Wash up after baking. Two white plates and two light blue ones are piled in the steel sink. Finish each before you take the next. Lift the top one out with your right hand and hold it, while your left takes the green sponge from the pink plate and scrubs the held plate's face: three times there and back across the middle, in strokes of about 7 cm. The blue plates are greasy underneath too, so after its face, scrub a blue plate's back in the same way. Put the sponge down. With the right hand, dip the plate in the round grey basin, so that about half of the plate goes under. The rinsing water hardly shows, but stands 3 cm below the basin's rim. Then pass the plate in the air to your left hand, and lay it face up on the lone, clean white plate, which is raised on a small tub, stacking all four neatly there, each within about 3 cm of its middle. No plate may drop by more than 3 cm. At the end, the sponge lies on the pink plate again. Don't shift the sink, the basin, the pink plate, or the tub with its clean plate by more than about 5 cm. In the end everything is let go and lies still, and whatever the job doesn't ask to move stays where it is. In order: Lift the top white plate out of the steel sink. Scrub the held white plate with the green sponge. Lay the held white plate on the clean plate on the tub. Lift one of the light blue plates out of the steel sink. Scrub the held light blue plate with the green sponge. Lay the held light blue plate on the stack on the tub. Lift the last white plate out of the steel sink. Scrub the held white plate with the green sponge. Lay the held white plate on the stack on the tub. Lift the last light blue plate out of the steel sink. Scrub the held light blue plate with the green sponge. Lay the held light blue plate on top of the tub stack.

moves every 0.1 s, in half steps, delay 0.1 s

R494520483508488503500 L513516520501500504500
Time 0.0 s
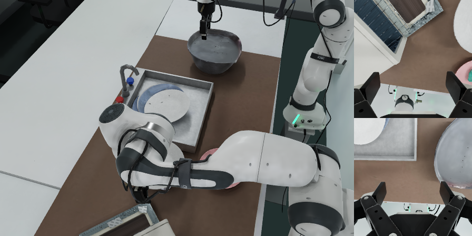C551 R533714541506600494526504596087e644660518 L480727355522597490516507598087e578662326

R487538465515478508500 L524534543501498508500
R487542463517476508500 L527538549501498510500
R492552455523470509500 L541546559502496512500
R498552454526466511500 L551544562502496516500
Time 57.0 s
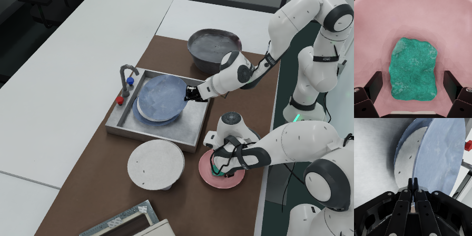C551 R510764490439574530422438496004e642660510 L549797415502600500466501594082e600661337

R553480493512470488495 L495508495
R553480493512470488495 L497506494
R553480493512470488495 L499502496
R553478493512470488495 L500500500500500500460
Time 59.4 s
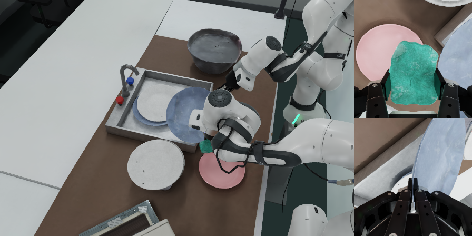C551 R540745470448585497437459434004e673660526 L532752418502598521452483586057e619662328

R557456472480486503495 L463438586526500484490
R546468483484490502495 L459448595526498482490
R536480495490494503495 L457454601524498483490
R525490505494498503495e535512517 L459460601524496483490
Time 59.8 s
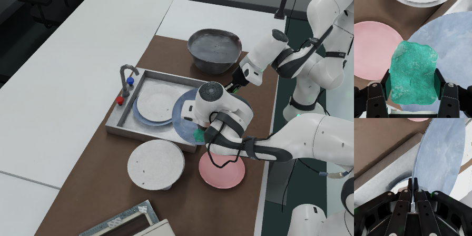C551 R545740465448584487442453434004e677662532 L526745426503596529450476583057e613661329

R519496507 L470466587520498485490
R517496508 L484486573517500490490
R515494508 L494502559513500492490
R513492508 L501510550511500494490
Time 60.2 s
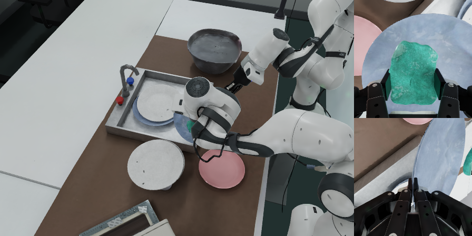C551 R547740464449584485442453434004e679662533 L520743436507593535447473581057e602660332

R509492509 L504512542509500495490
R505494507 L503508536507500495490
R501498504 L502506532507502495490
L502504528505502495490
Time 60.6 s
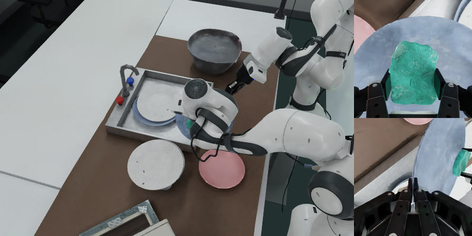C551 R548739466447584485442452434004e682663534 L520746440507592537446472580057e598660333

R494502497 L502502528505502495490
R494502497 L502502528506500497490
R494502497 L500500526506500497490
R494502497 L499496522
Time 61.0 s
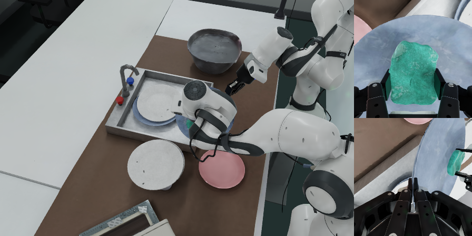C551 R549739466447583484443451434004e682663534 L520749442508592538446472579057e596660333

R494502497 L500494516
R494502497 L500492514
R494502497 L500490514
R495502497 L502488514
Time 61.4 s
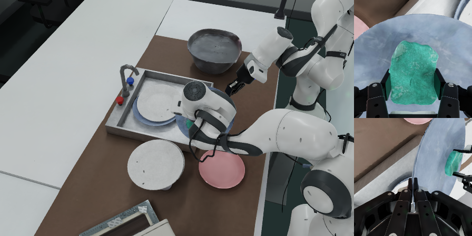C551 R549739466447583484443451434004e682663534 L520750443508592539446471579057e595661334

R495502497 L502488514
R496500499 L502490512
R496498499 L501492510
R496496499 L501496508
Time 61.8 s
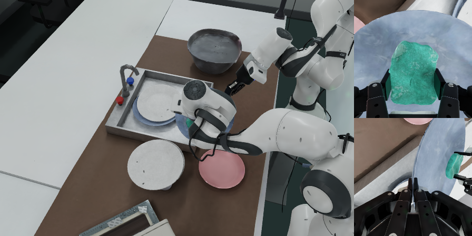C551 R548739465447583484443451434004e682663534 L520749444508592539446471579057e595661334

R498496500 L503498504
L504500501
L504500499
L504498499
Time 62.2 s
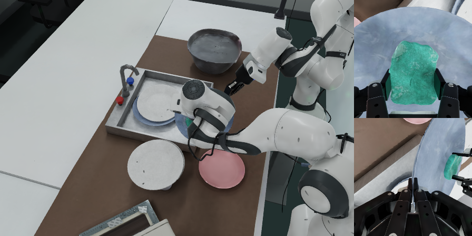C551 R548739465447583484443451434004e681663533 L520748445509591540446471579057e594661334

L504498499
L504498499
L506498499
L504498499
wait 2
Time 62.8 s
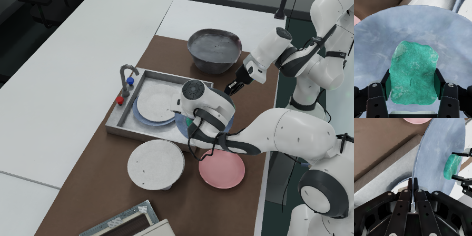C551 R548739465447583484443451434004e681663533 L520748445509591540446471579057e594661334

hold
L501520506500500502490
L502542514501498504490
L503552520504498499490
L503558520508500497490
L516538526508500497490
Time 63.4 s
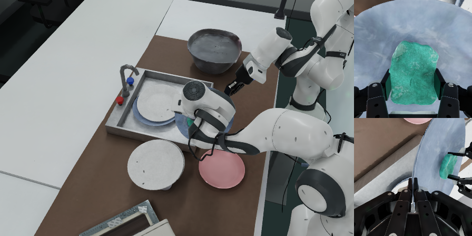C551 R548739465447583485442451434004e681663533 L521751447510591541446471579057e592661334

L528516530
R499496496 L548496542
R497492494 L568482551
R497492492 L561482544
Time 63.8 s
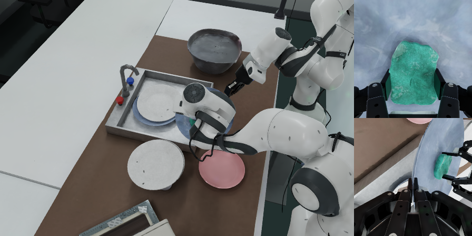C551 R548740466448584486441453434005e681663533 L526753452513589543446470579057e591661335

R497492492 L565476544
R497492492 L567474543
R497492492 L559478534
R497492492 L519498505
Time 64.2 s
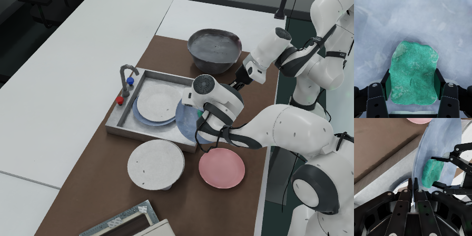C551 R548740466448584486441453434005e681663533 L534749458513589544446469578057e592661336

R497492492 L479518477497496505490
R499494494 L465526467497496505490
L445538451
L431548439
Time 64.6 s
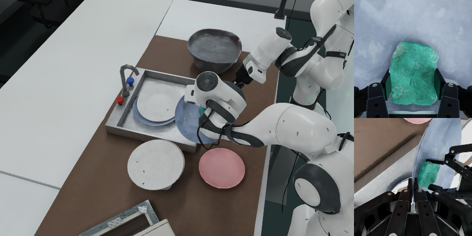C551 R548739466447583485442451434005e681663533 L534748459513589545445469578057e593661336

L437550442
L433558439
L433560439
R501502504 L444554447
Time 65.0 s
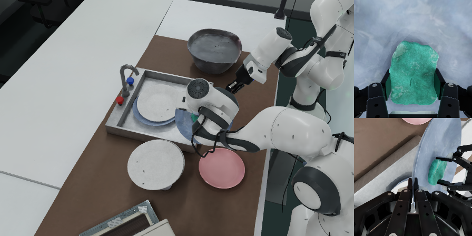C551 R548739465447583484443451434005e681663533 L525751452511589544444469577057e591661335

R501502504 L485536476
R501502504 L525516507
R501502504 L539508517
R501502504 L559496532
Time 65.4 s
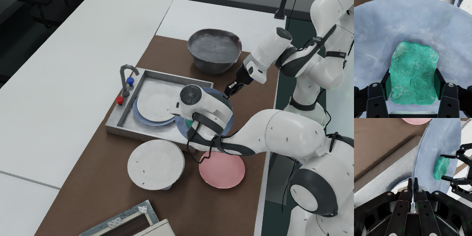C551 R548739465447583484443451434005e681663533 L521753450512589544445469577056e589661335

L573486542
L566484537
R498496500 L572478540
R498494500 L575476542
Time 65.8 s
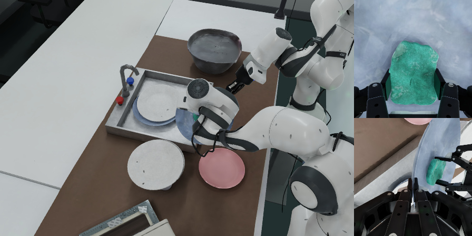C551 R548740465448584485442452434005e681663533 L529751455513589544446469578056e591661336

R498494500 L565482535
R498494500 L523502505
R498494498 L482522474
R498496500 L467530466
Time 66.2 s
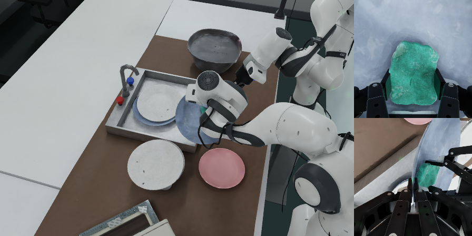C551 R548739465447584485442452434005e681663533 L536747460513589545445469578056e593661336

L447540451
L431552437
L437554440
L433560437
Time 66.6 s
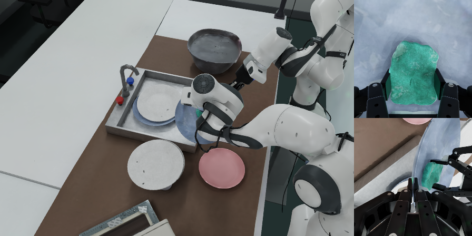C551 R548739465447583484443451434005e681663533 L529749456512589544444469577056e592661336

R503502504 L433560439
R503502504 L444554449
R503504504 L485536478
R503504504 L525514509
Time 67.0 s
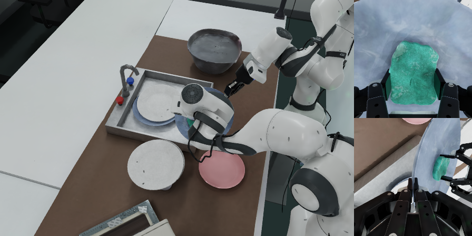C551 R548738465447583484443451434005e681663533 L521753449511589544444469577056e590661335

R503504504 L539506517
R502502502 L557494532
L571484543
L564482538
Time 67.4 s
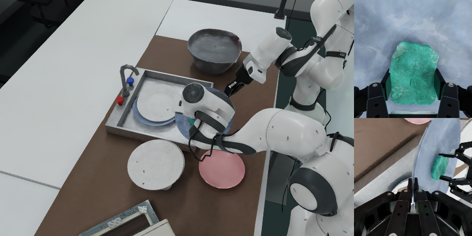C551 R548739466448584485442452434005e681663533 L524753452513589544446469578056e590661335

R499496496 L572478540
R499496494 L574476540
R499498494 L565482533
R499498494 L525502505
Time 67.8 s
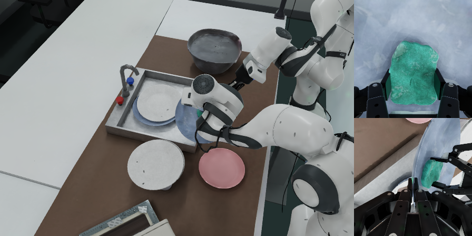C551 R548739466448584485442452434005e682663533 L533749458513589545445469578056e592661336

R499498494 L485524476
R499500494 L469530466
R501502496 L447542451
R502504498 L431552437
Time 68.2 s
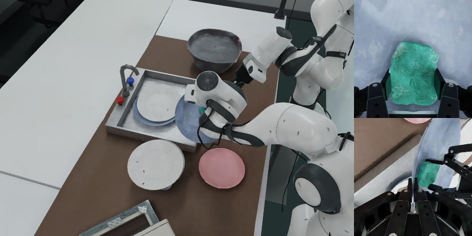C551 R548738466447583485442451435005e682663534 L534747459512589545445469577056e593661336

R502504498 L437554440
R502504498 L433560437
R502506500 L433562439
R500506502 L444556447
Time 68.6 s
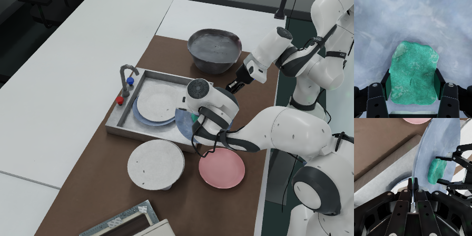C551 R548738465447583484443451434005e682663533 L525751452511589544444469577056e591661335

R500504502 L461520451
R500504502 L477482453497502505490
R500504502 L489452453495500507490
R501506504 L493426447497502508490
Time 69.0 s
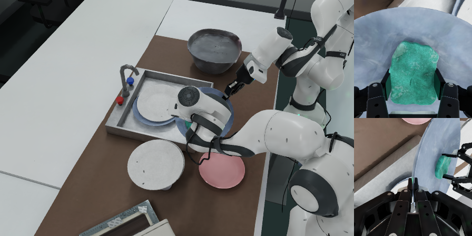C551 R548738465446583484443451434005e682663534 L519753447512589544444470577056e590661335

R501506506 L494408440501506510490e573490474
R501508506 L493406436503508510490e573490472
R507498533491504495495 L493412436511512507490
R514486561479508495495 L496422442517518504490
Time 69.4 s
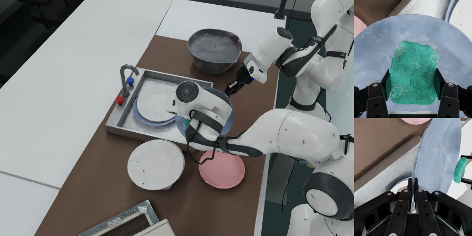C551 R548738465446583484443450435005e682663534 L517741441512589544446468578056e596660332

R521478578473510494495 L496434444518520501490
R532472588467508495495 L495444448520522499490
R545470589465506495495 L496450454522522499490
R550472582465506495495 L496454460522522499490
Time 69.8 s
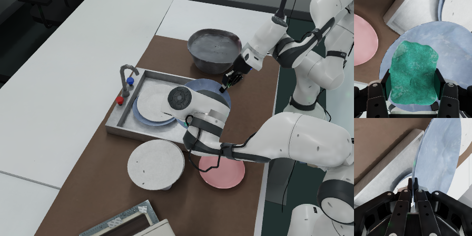C551 R547734476447582477437444446005e686667540 L516731435518584552454461580056e600660330

R551472580463506497495 L503464475524520497490
R549472578463506497495 L509472491525518494490
R547474574463506497495 L510480503525516492490
R543472577463506497495 L518494526525514488490
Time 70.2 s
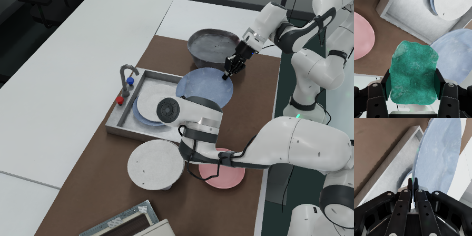C551 R551729489447577466433437461005e696676551 L517725432527576560460452578056e599660328

R541470579463506497495 L520510546524512485490
R539472579465506497495 L522522557522510483490
R540470583465508497495 L522536570520508481490
R538466584465508499495 L521542576520506481490
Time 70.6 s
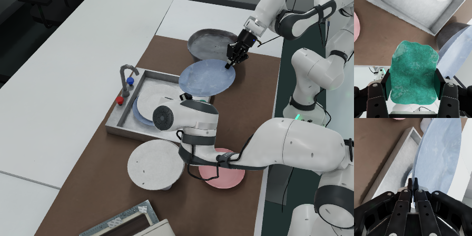C551 R555725503447571453429433478005e705688558 L522724440537564567460446574056e595660329

R536464582465508499495e558584524 L519544580518504481490
R528472557457526484495e545550502 L516546587516502484490
R521480531449544467495 L514546589516500484490
R514490510447556455495 L514546589514498486490
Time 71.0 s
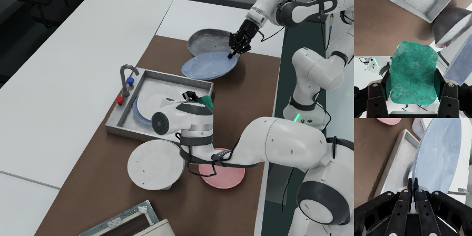C551 R558721512446564445425433497005e711695560 L526728449545554571456444570056e588661331

R509498505448564445495 L514548589512498486490
R505504503447568439495 L514550589512496486490
R501512506449568438495 L514548589512496486490
R497518508449568436495 L514550589512496486490
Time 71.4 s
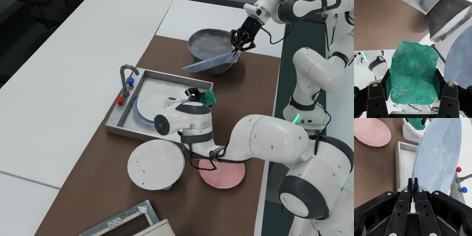C551 R560718512445560442417459537005e714694555 L531733462549545575450444566056e581663335

R495518511448570434495 L515552591510496486490
R497518510449568436495 L512552589510496486490
R497514510449568436495 L515552591510496486490
R497512510446570435495 L515554593510496486490
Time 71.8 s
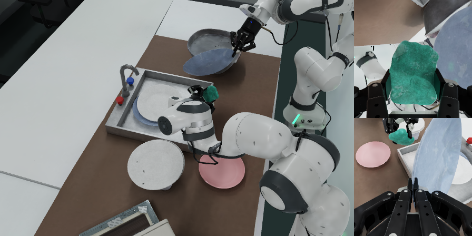C551 R560719512445561443428500569005e714688547 L536739474552536577444445563056e573667340

R495510511447568437495 L515552591510496486490
R496508513447568437495 L515554593510496486490
R494508513447568437495 L515554593512496486490
R494506513449564440495 L514552589511496488490
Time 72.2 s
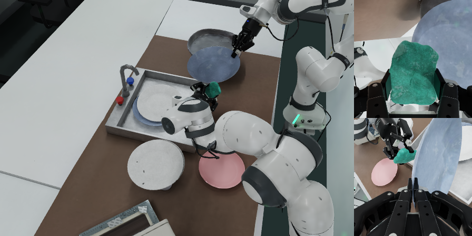C551 R560719511445561443460540582005e715684538 L540744486554527579439447559056e565672345

R494506513463548455495 L508544570509496491490
R493506511470542460495 L505540562507496493490
R493506509473538465495 L502534554505496495490
R493504509473534467495 L501532550504494497490
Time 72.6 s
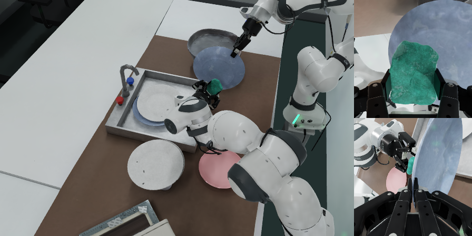C551 R560720512444562444491563577005e714681532 L543748495556519581436449557056e558679351

R495506509478530471495 L502530546504494497490
R495506509480526474495e484476458 L504530540
R495504509485522478495 L503530534502496500490
R493504511487520480495 L500528530
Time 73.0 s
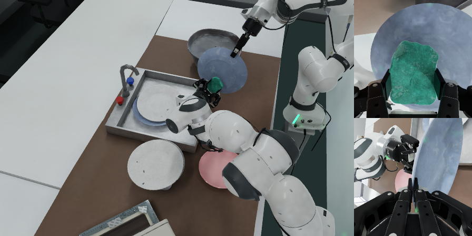C551 R560720512444561444509572569005e714680528 L544750500556516581433450555056e556682354

R493506511489520479495 L500528530502496500490
R493504509487520480495 L500528530
R493504507489518481495 L500528528
R493504507492512487495 L499526524
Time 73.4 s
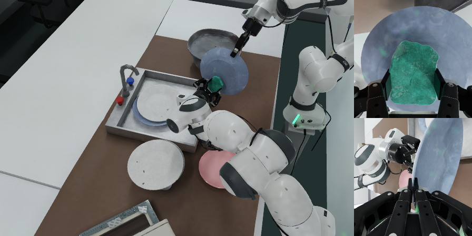C551 R560720512444562444520575564005e713679525 L545751502556514582432451555056e554684356

R493504509497508490495 L499522518
R495506509497506492495 L496520515
R495504509499506492495 L496520513
R495504509499506492495 L495520511
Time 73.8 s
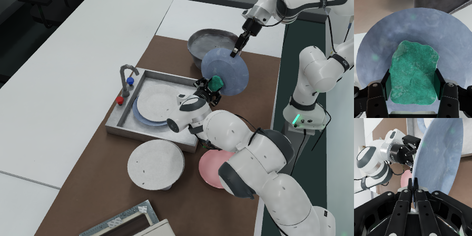C551 R560720512444562445523576561005e713678524 L545751504556513582432451555056e554685357

R495504507499504494495 L497522510
R495504505 L499518510
R496502503 L499512508
L499506504
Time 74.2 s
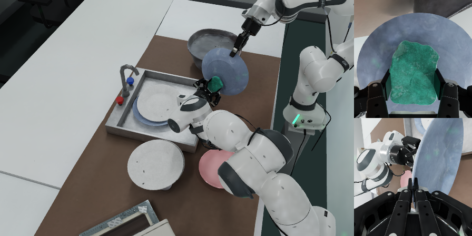C551 R559720513445563445526575561005e712677523 L545754505555514582432450554056e554686357

hold
hold
hold
hold
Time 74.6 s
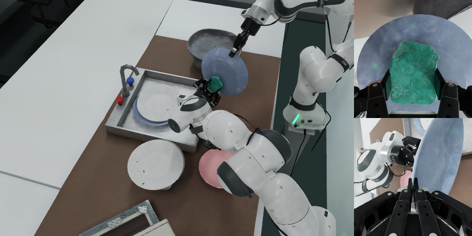C551 R559720513445564446527575561005e711676522 L545754505555514583432450554056e553687358

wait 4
L512498512496502499490
L524496525492502499490
L529500534495504497490
L530506538501504492490
L524488529501504492490
L515468518501502492490
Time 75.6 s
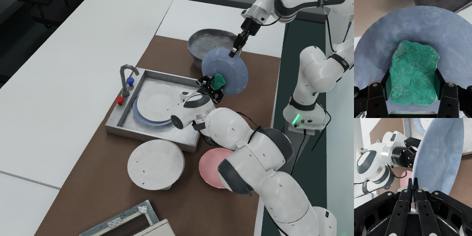C551 R559720513445564446527575561004e711676522 L549753509556514582433450554056e554687359

L514438512499502494490
L519412507499502494490
R502504498 L521416503
R501508496 L528404498
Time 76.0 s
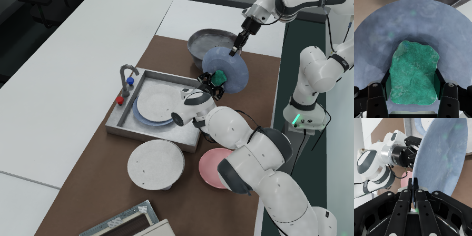C551 R559719514444563446526575560004e712677522 L549748511556512582432450553056e554687360

R501510494 L536396495495502497490
R501510494 L533410493495502497490
R501508496 L525464492495502497490
R499508496 L515520492495502497490
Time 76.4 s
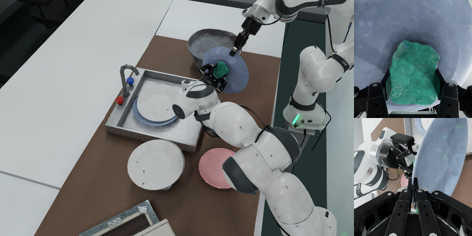C551 R559720513445563446526575560004e712677522 L551737512556511582432449553056e557684358

R498504498 L509544491494502497490
L501570492495502497490
R494492503 L491588493
R492486503 L491584495
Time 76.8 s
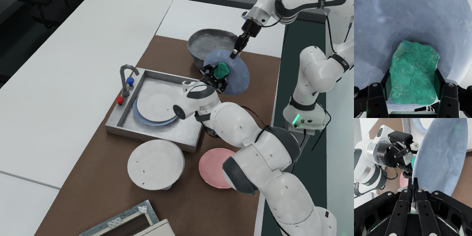C551 R560722513446564445527575560004e712677522 L551740511556511582432451554056e557684358

R492486503 L491596495
R493486505 L490598497
R493488505 L492580499
R495492505 L502524502
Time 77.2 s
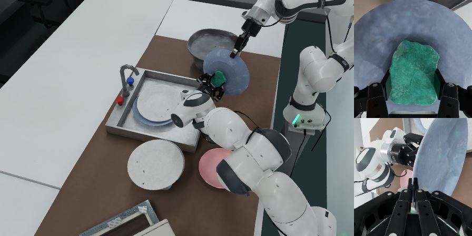C551 R560721513446563445527575560005e712677522 L549752510556512582431451554056e553689360

R497496505 L515470504
L519452503
R498506502 L526426500
R500512500e496496488 L534410497
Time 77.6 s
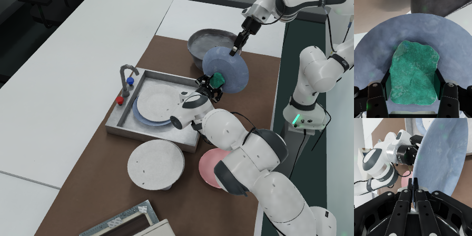C551 R559719513445563445526575560005e712677523 L548753511556511582431450553056e552690360

R502514498e496496488 L534416495494504499490
R502514498 L537406493494504499490
R502514498 L541402492494504499490
R502514498 L541418490494504497490
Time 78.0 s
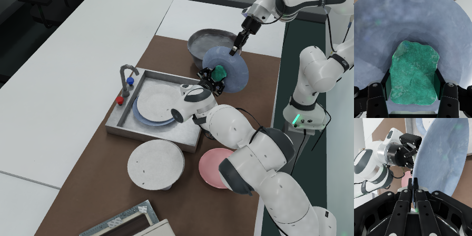C551 R559719513444563445526576560005e712677523 L549742512556510582431450553056e555686359

R502512498 L529472490494502497490
R501508496 L519526489494502497490
R502504498 L514546488494504497490
L507570489495502497490
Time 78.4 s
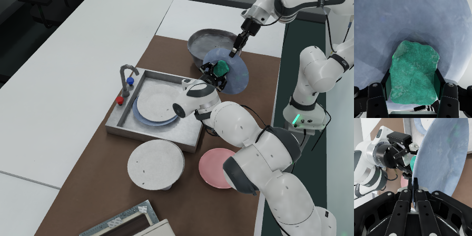C551 R559721513446564445528575560005e711676522 L551737512556511582431450553056e557684358

R501488504 L497588492
R501482504 L495584493
R500482502 L493594495
R500482502 L491598495
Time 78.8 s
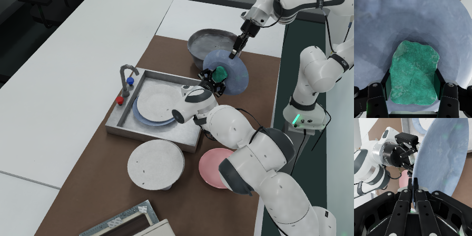C551 R559722513446564445528575561005e710676521 L550746511556511582431451553056e554687359

R502484502 L494580497
R504490499 L504524499
R506496499 L512470502
R506498499 L516448502
